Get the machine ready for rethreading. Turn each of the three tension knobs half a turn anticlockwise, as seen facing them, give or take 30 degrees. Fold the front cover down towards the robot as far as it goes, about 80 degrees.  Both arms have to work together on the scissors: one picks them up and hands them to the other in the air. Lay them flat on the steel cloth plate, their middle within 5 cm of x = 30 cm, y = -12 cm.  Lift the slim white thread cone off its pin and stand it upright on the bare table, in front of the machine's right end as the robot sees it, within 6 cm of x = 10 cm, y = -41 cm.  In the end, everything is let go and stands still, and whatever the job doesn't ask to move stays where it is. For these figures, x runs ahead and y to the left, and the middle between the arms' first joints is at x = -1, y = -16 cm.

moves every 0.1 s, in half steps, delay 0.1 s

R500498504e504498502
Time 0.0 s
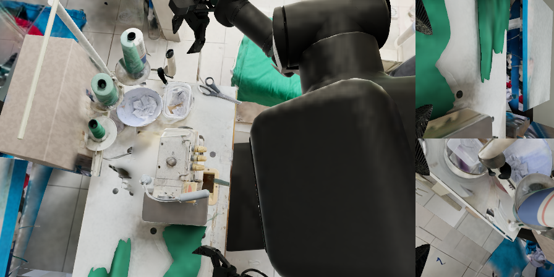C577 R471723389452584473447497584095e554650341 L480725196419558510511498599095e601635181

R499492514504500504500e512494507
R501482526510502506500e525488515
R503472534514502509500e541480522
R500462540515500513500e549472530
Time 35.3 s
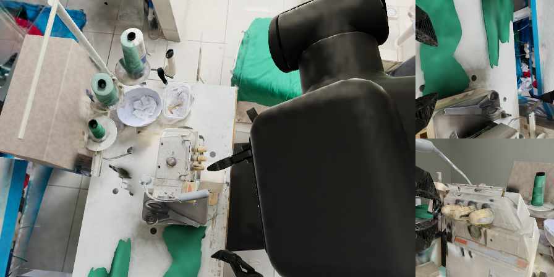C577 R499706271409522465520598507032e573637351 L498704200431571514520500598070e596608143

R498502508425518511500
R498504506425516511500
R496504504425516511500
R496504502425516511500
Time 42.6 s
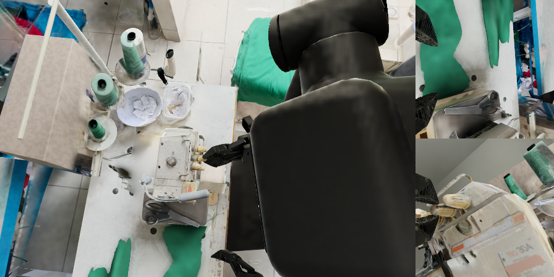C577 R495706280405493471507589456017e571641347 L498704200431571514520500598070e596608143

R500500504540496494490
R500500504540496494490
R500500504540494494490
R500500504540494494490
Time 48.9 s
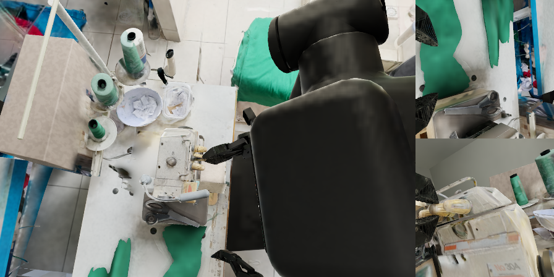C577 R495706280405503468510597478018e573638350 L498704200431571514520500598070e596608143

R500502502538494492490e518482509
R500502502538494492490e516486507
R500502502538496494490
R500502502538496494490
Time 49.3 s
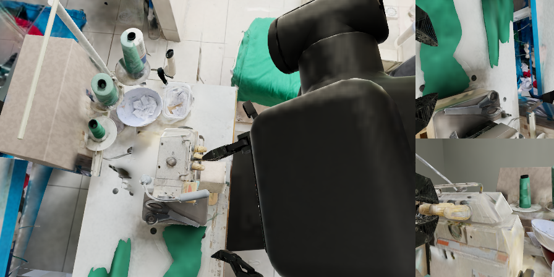C577 R495707280407518466516598508018e576634353 L498704200431571514520500598070e596608143

R500502502540496494490
R500502502540494494490
R500502502538494494490
R500502502538494494490
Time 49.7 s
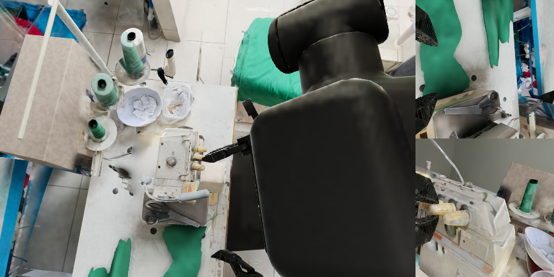C577 R495707280410531470519591538018e575634353 L498704200431571514520500598070e596608143

R500502502540494494490
R500502504540494494490
R500500504540494494490
R500500504522496497490
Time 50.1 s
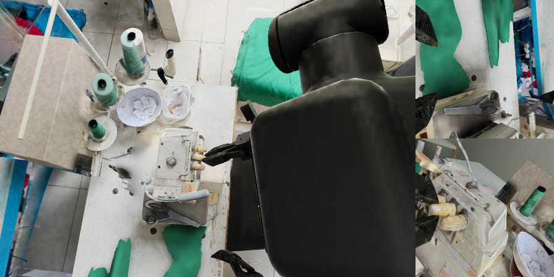C577 R495707280413544478521574564018e574635354 L498704200431571514520500598070e596608143

hold
hold
hold
hold
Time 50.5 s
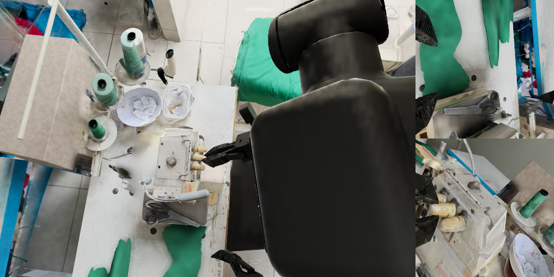C577 R495707280414546479521570568018e574635354 L498704200431571514520500598070e596608143

R500500502500502500514
R500500502500502500514
R514498499494502500513
R530498493488502501507
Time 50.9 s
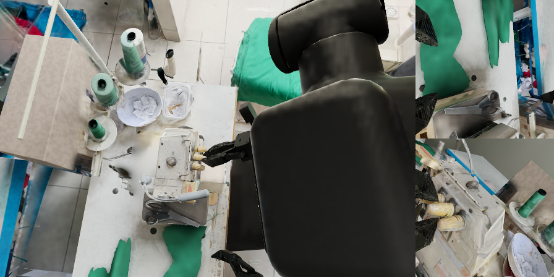C577 R495707281413545480521571568028e574634354 L498704200431571514520500598070e596608143

R532500493466504503500
R522502497466504503500
R514502501464506506500
R508500502464506506500
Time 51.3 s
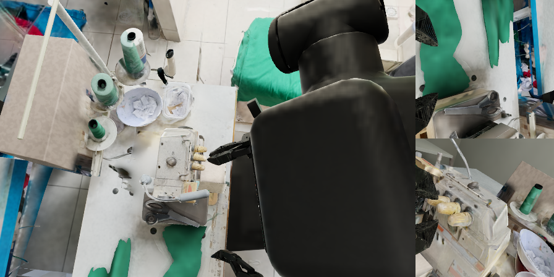C577 R500706281411537474520584550032e575634354 L498704200431571514520500598070e596608143

R508502504458506506500
R502498502462506506500
R498496510452510508500
R500496510431512511500
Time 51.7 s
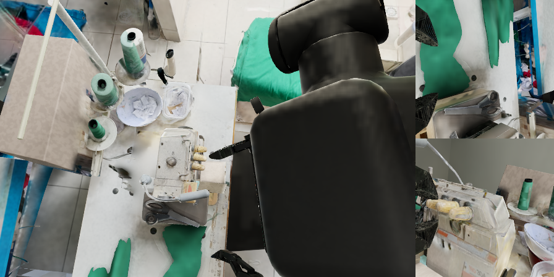C577 R501706282408523469517596520032e575634354 L498704200431571514520500598070e596608143

R497500518425514513500
R497502520425514513500
R495504520425514515500
R493504516425512515500
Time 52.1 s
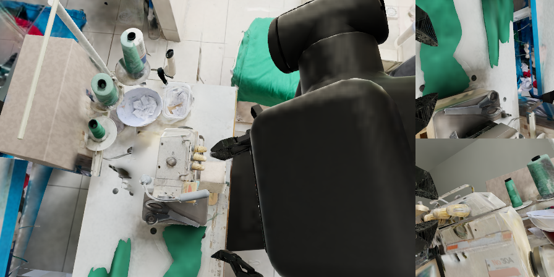C577 R501705285404496472507593464032e573637351 L498704200431571514520500598070e596608143

R491506514425512515500
R478508505458506508500e478540449
R464510496492502502500e491516476
R470504505
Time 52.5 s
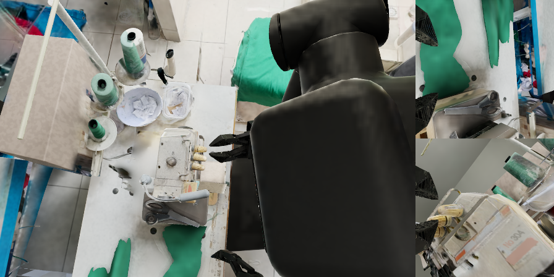C577 R499706288404480483498572430033e568645342 L498704200431571514520500598070e596608143

R480504501
R486502499498500500476
R494500498498500500476
R500500498498500500482
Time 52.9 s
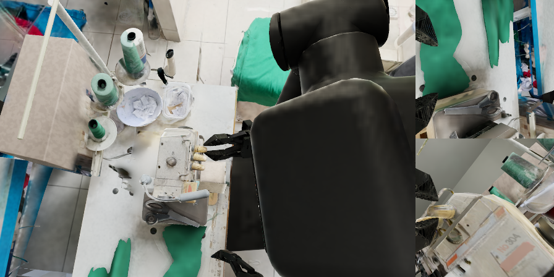C577 R495706288403480483497572430023e567646342 L498704200431571514520500598070e596608143

R500498500498500502491
R498498500498500502491
R498498500500500500491
R500498500518498497490
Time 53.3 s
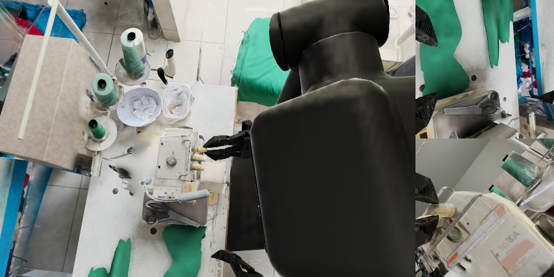C577 R495707288403480483498572430019e567646342 L498704200431571514520500598070e596608143

R500498500534496495490
R500498500538494494490
R500498500538494492490
R500498500538494492490e531468525
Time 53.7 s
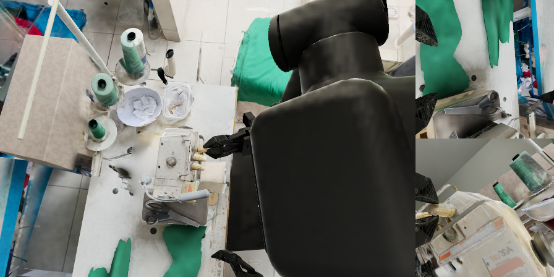C577 R495707288403489476502586449019e571641347 L498704200431571514520500598070e596608143

R500498500538494492490e531470519
R500500500540496492490
R500500500540496492490
R500500500538494492490
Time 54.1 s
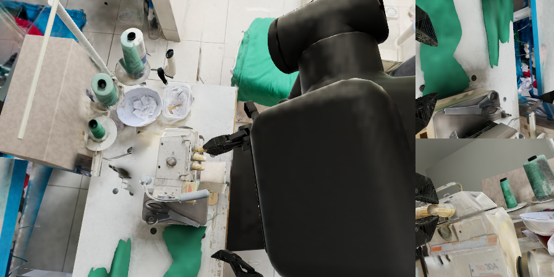C577 R495707288404502471509597478019e576635352 L498704200431571514520500598070e596608143

R500500500538494492490
R500500500538494492490
R500500498538496492490
R500500498540496492490
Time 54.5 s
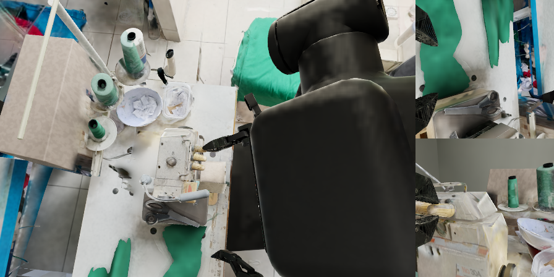C577 R495707288406517470515599508019e577632355 L498704200431571514520500598070e596608143

R500500500538494492490
R500500500538494492490
R500500500540494494490
R500500500538494494490
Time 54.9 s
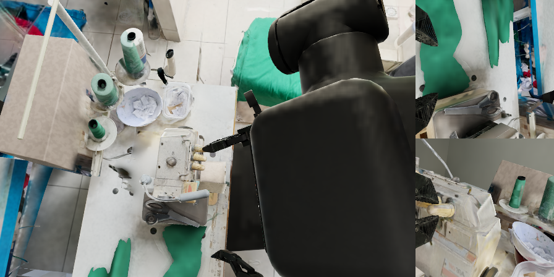C577 R495708288409531474520590538019e577631356 L498704200431571514520500598070e596608143

R500500500538494494490
R500502500540494494490
R500502500540494494490
R500500500522496497490
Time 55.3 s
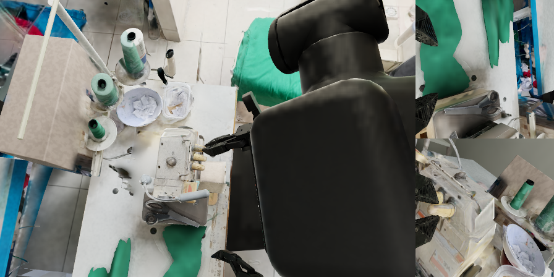C577 R495708288412543481522574563019e575632356 L498704200431571514520500598070e596608143

hold
hold
hold
R500500500500500500514
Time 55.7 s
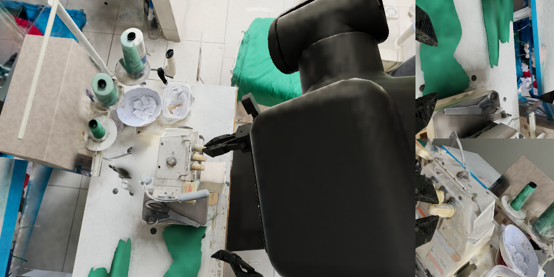C577 R495708288412545483522570568019e575632356 L498704200431571514520500598070e596608143

R500500500500500500513
R514498497494500500512
R530498493488502501506
R530502491466504505500
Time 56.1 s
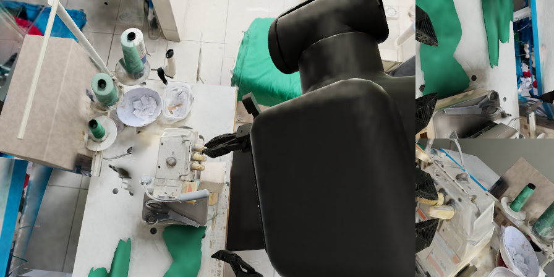C577 R496707288411543481521573565031e576632356 L498704200431571514520500598070e596608143

R522506495466506503500
R514502499462506504500
R510498498464506506500
R506500498456506508500
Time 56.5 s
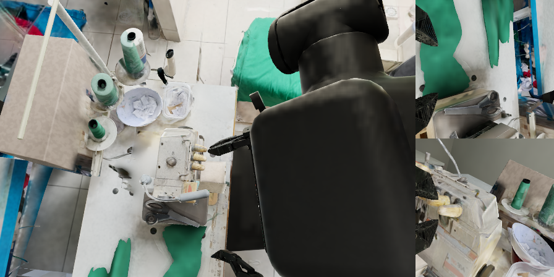C577 R500707287409533474520588543032e577631356 L498704200431571514520500598070e596608143

R502500500464504506500
R498498504454508508500
R500500502431510511500
R498502508427512513500
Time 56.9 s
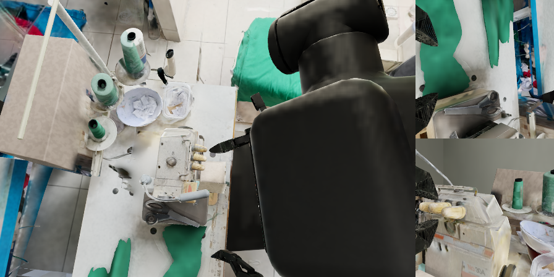C577 R501706286406516469515599506032e576632355 L498704200431571514520500598070e596608143

R496504508427512513500
R496506506425512513500
R494506506425512515500
R494506502427512515500
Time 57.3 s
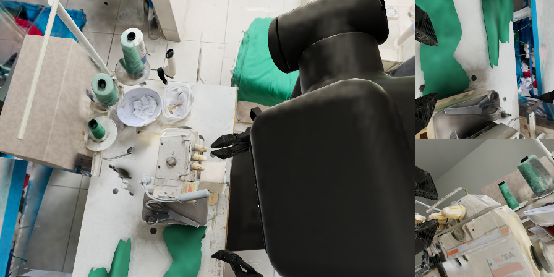C577 R501705287404489476503586450032e573639349 L498704200431571514520500598070e596608143

R480510499460506508500
R464512496492500502500e491516478
R468506505e500504492
R480506509
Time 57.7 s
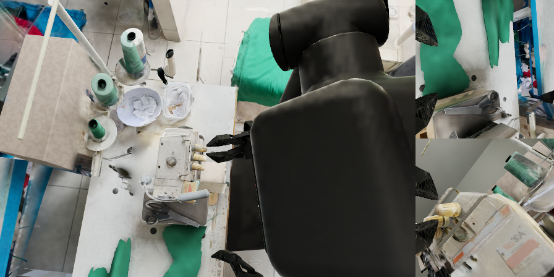C577 R497705288404479483497571430032e568646341 L498704200431571514520500598070e596608143

R492506502500502498477
R496504500500502498477
R500502500500500498483
R500500502500502500490
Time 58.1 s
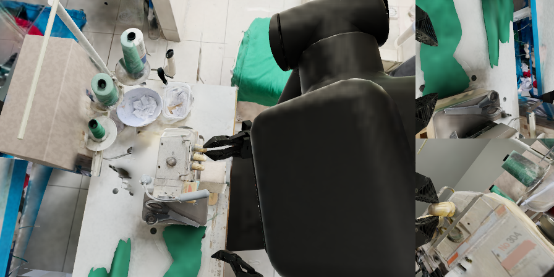C577 R495706288404480483498572430020e568646341 L498704200431571514520500598070e596608143

R500500502500502500490
R500500502500502500490
R500500502516498497490
R500500502534496493490
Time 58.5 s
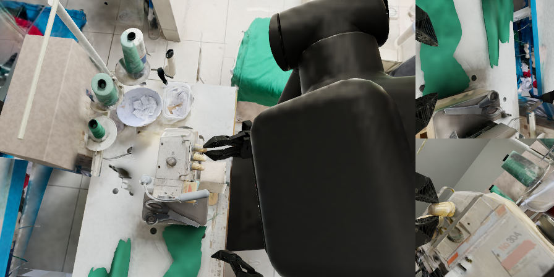C577 R495706288403481483498573432020e569645342 L498704200431571514520500598070e596608143

R500500502540494494490
R500500502540494492490
R500500502540494492490
R500500502538494492490
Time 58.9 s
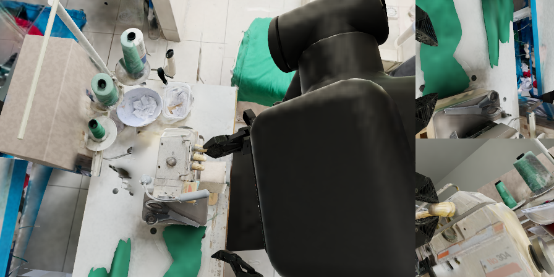C577 R495707288404492475504590456020e573639348 L498704200431571514520500598070e596608143

R500500502538494492490
R500500502540496492490
R500500502540496492490e522478511
R500500502538496492490
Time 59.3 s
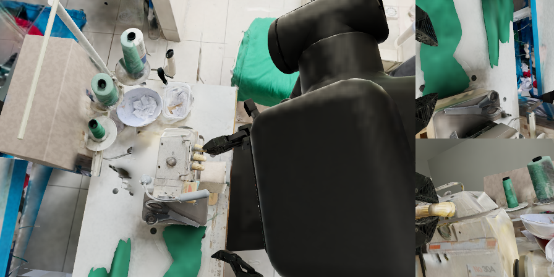C577 R495707288405506470511598485020e576634353 L498704200431571514520500598070e596608143

R500500502538496492490
R500500502540494492490
R500500502540494494490
R500500502538494494490
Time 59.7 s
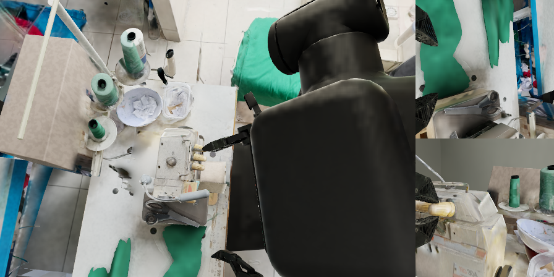C577 R495707288407521470517597516020e578631354 L498704200431571514520500598070e596608143

R500500502538496494490
R500500502540496494490
R500500502540494492490
R500500502540494492490
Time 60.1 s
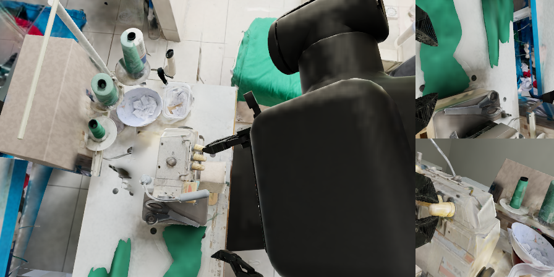C577 R495708288409534475521587544020e578631355 L498704200431571514520500598070e596608143

R500500502538494494490
R500500502538494494490
R500498502522496497490
hold
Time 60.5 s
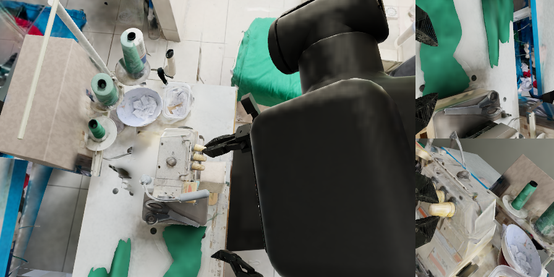C577 R495708288413545482523571567020e576631356 L498704200431571514520500598070e596608143

hold
hold
R500498502502500502514
R500498502500500502513
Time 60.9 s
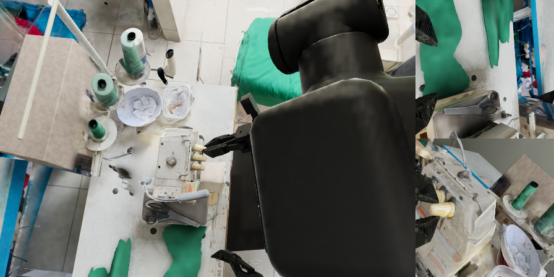C577 R495708288413545482522570568020e577631356 L498704200431571514520500598070e596608143

R520498497500502500512
R544500492500502498506
R576516503500500498521
R593534518500500498520
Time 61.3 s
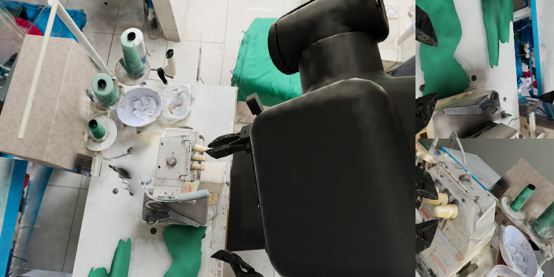C577 R500706288411543483521571567035e579630354 L498704200431571514520500598070e596608143

R603548525502500494533
R601544520500500496524
R564528511500500496515
R526514501502498496506
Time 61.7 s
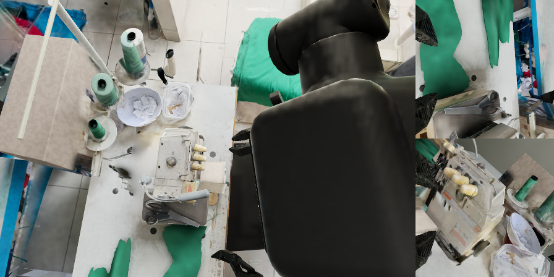C577 R517713293412544483522571567067e585629351 L498704200431571514520500598070e596608143

R502502498
R502504498
R502504498
R502504500
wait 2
R500500502e502498498
R496500510502502500500e504494500
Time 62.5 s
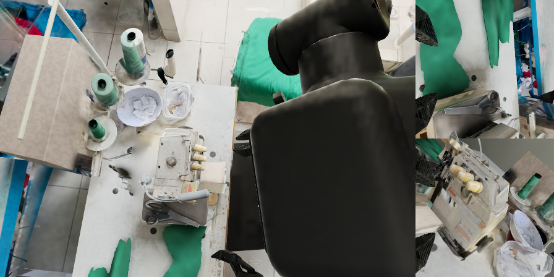C577 R519714293412545482522570568070e586628351 L498704200431571514520500598070e596608143

R489498522504502502500e508490502
R483496533506500502500e512482507
R478494547510500502500e516476509
R475490559514500505500e518472511
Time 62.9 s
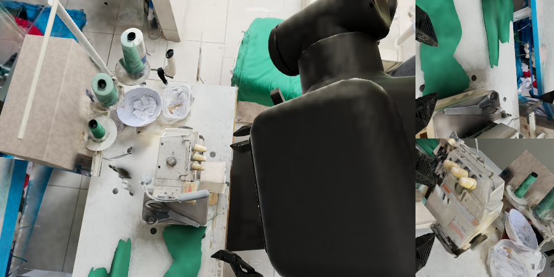C577 R516714297412544484521568570070e588626351 L498704200431571514520500598070e596608143

R475488569516500505500e517468513
R473486579518498505500e517462515
R470482587522496505500e519456517
R472478595524494505500e517450519
